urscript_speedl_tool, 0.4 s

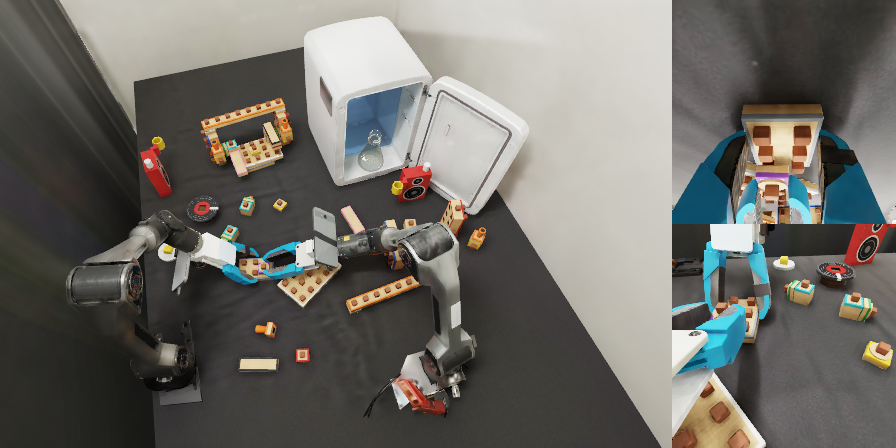R -169 983 448, -95 31 -4, -5 -1 100, 29. L -217 1013 457, 51 86 3, -5 0 100, 61. Camera 1030, 1 86 51, 100 -1 0

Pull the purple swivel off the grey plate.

speedl(in_tool([0.014, 0.001, 0.000, 0.00, 0.05, -0.01]), a=5) # right
rq_move(255) # right
speedl(in_tool([0.002, 0.000, 0.002, 0.00, 0.00, 0.00]), a=5) # left
rq_move(87) # left
